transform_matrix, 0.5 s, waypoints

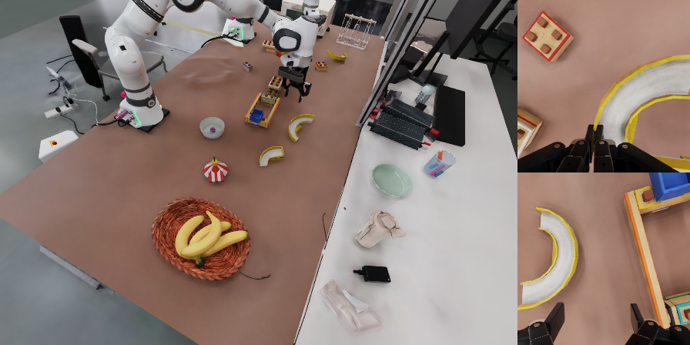R 621 -152 123, 2 -11 -99, -99 14 -4, 75. L 492 346 154, 0 0 -100, -17 -99 0, 4. Camera 851 -1151 851, -20 55 -81, 90 43 7
right matrix: -0.145 -0.989 0.019 0.621 -0.983 0.142 -0.113 -0.152 0.109 -0.035 -0.993 0.123; gripper: 0.075
left matrix: 0.985 -0.172 0.001 0.492 -0.172 -0.985 0.000 0.346 0.001 0.000 -1.000 0.154; gripper: 0.004

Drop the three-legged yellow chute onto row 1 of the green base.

right matrix: -0.349 -0.937 0.001 0.663 -0.937 0.349 -0.005 -0.207 0.004 -0.003 -1.000 0.112; gripper: 0.074
left matrix: 0.993 0.114 0.002 0.442 0.114 -0.993 0.003 0.147 0.002 -0.003 -1.000 0.139; gripper: 0.000
